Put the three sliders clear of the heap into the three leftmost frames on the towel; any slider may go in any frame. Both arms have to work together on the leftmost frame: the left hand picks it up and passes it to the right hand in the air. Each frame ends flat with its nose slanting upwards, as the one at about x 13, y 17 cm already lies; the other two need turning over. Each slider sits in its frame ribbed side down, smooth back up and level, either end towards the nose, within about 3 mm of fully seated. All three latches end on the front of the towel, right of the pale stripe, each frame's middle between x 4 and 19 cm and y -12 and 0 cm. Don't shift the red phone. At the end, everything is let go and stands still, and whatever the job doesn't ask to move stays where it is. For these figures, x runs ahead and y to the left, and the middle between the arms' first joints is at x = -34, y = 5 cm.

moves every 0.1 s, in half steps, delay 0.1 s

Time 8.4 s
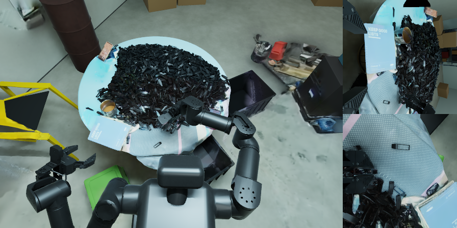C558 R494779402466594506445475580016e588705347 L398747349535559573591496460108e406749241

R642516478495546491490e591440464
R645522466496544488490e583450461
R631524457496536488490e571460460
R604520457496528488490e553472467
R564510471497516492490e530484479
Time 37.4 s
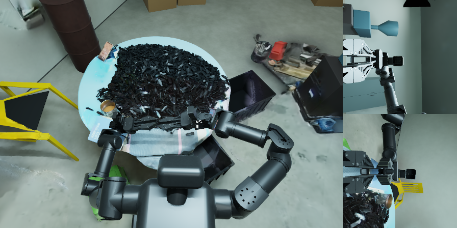C558 R485740382405531503502498600015e617703330 L482732381594466498497500400022e412762302

R510496500 L490504500
R512496499 L487504500
R510496497 L487504500
R510496497 L488504501
R508496497 L488504501
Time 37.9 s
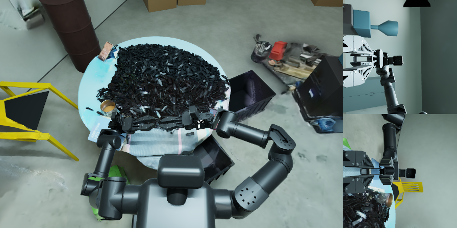C558 R487739383405531503503498600015e619703328 L480733381594466497497500400026e412762302

R508496497 L490504500
R508496497 L490504500
R510486497 L487496500
R512476496 L484488499
R507480499 L492490499
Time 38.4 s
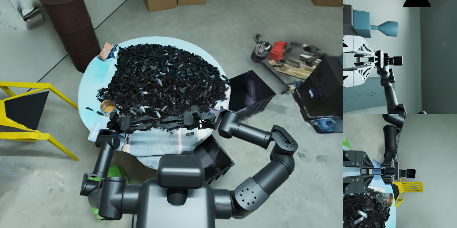C558 R490737382405531503503498600016e620702327 L478732382594465498497500400026e411761302

R502490499 L497496500
R500498497
hold
hold
hold
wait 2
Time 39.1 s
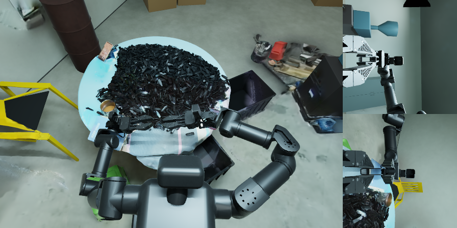C558 R490736382405531503503498600016e619701328 L477732381594466497497500400026e410761302

R494508499498500497490e495496506
R485534497490500487490e483488521
R474572492485500474490e464476538
R474606490479500460490e448462553
R489632483478502446490e431446558
R521646481483504432490e420432557
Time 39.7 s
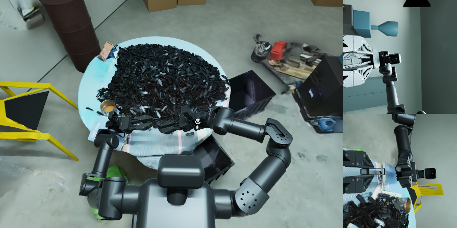C558 R486757379417556497505514599016e610693335 L477731381594466497497500400026e410761302

R563646484487504421490e412420550
R609630497493506416490e407412540
R644598512501508416490e408410526
R664560525506510419490e416416512
R660524533509510430490e428426502
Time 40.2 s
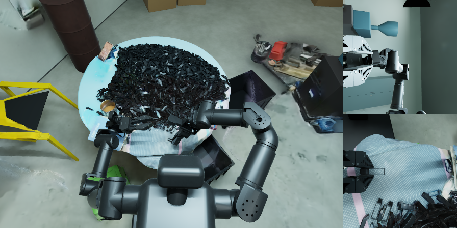C558 R514787377474596495522511597015e590675345 L477731381594466497497500400026e410761302

R631500532510508447490e444444496
R582490525507504467490e466464496
R535494513505502486490e486486498
R508498507
R502500503
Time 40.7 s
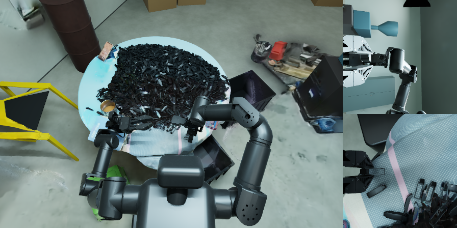C558 R532786381499600499528501596016e581666345 L477731381594466497497500400026e410761302

hold
hold
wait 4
R500512500
R500524500
R502530499
